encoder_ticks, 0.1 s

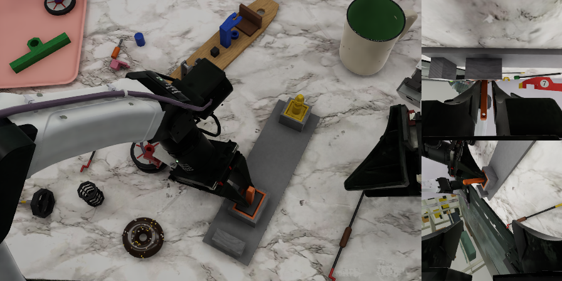R joints -4 83 45 -52 -59 -13, 198 -183 123, 8 85 -52, 16 -53 -83, 87. L joints -42 109 65 -40 30 -106, 199 -11 51, -25 -44 -87, 90 -44 -4, 18. Camera 1 -1 697, 41 6 -91, 4 -100 -5
2001,2993,2565,1453,1382,1901,87,1572,3287,2787,1592,2384,839,18

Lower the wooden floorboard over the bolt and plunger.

2054,3151,2531,1440,1195,1747,87,1643,3248,2815,1488,2392,926,18
